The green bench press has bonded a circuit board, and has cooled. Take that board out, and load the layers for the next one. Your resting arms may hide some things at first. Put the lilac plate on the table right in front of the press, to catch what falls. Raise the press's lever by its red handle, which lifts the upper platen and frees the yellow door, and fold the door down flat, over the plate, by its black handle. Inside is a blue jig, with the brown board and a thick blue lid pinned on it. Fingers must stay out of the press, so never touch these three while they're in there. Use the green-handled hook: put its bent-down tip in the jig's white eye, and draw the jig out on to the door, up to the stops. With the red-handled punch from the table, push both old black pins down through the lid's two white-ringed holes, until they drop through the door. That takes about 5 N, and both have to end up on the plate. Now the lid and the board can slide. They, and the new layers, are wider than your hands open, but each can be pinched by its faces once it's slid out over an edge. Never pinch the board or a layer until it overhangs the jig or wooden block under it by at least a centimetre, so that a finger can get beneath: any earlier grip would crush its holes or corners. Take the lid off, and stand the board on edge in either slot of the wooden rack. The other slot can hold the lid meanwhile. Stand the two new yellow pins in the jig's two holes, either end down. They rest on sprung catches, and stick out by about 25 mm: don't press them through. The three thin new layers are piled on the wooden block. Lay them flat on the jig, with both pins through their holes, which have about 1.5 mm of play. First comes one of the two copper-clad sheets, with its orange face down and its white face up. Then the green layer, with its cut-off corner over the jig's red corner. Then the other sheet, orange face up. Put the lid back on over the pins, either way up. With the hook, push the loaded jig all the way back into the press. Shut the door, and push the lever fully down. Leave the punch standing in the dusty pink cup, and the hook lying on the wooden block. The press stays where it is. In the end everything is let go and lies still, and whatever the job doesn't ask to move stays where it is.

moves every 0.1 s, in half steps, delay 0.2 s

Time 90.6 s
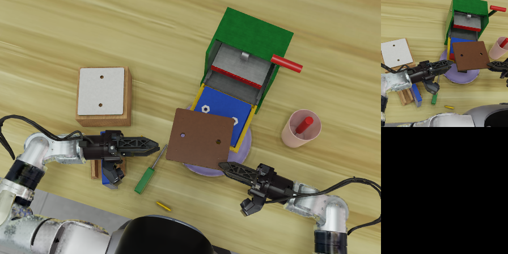C575 R514690285408501538501600499009e561689228 L485689293600500502500400501031e417682259

hold
hold
hold
hold
L503500501
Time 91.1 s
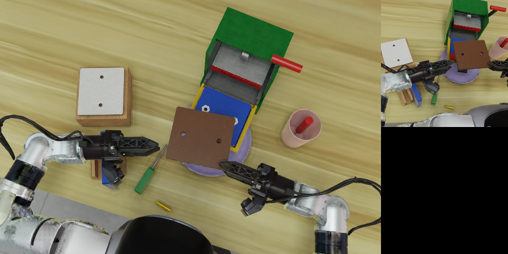C575 R514689285408500538500600500009e561689228 L485689293600500502500400501031e417682259

L506500500
L515498500
L523498499
L527498500
L527500498
L523500499499502498500
L515500500
